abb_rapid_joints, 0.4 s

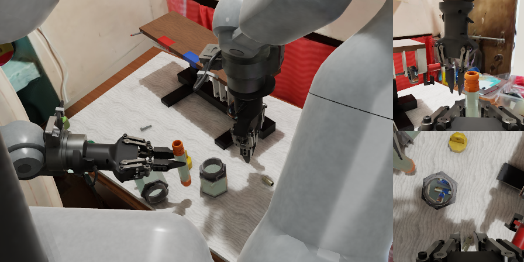R joints 83 72 -131 106 95 -35 -35, 432 -165 109, 1 2 -100, 95 -30 1, 21. L joints 154 29 -95 -115 -68 -11 20, 381 -40 152, 15 -97 -21, -99 -15 1, 20. Camera -123 -199 736, 69 16 -70, 12 -99 -12
T_ROB_R: MoveAbsJ [82.9,72.0,-130.9,106.1,94.8,-34.6,-35.1], vmax, fine, tool0;
T_ROB_R: g_MoveTo 21.4;
T_ROB_L: MoveAbsJ [153.6,29.2,-95.3,-115.5,-68.2,-10.8,20.0], vmax, fine, tool0;
T_ROB_L: g_MoveTo 20.0;

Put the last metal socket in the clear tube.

T_ROB_R: MoveAbsJ [80.9,71.9,-135.6,107.3,100.2,-33.6,-29.4], vmax, fine, tool0;
T_ROB_R: g_MoveTo 22.4;
T_ROB_L: g_MoveTo 7.0;
